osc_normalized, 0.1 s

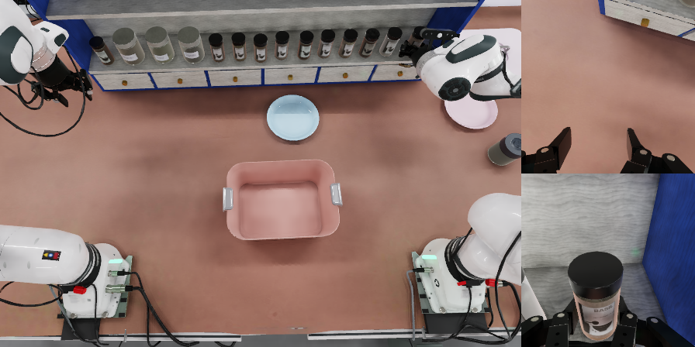R 697 -491 159, 87 -6 -50, -7 -100 0, 43. L 439 542 252, 1 0 -100, 28 -96 1, 63. Camera -88 27 1045, 35 0 -94, -1 -100 -1

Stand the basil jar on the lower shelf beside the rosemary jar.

[0.000, 0.000, 0.000, 0.000, 0.000, 0.000, 0.92, 0.002, -0.001, -0.006, 0.000, 0.011, 0.004, -0.42]
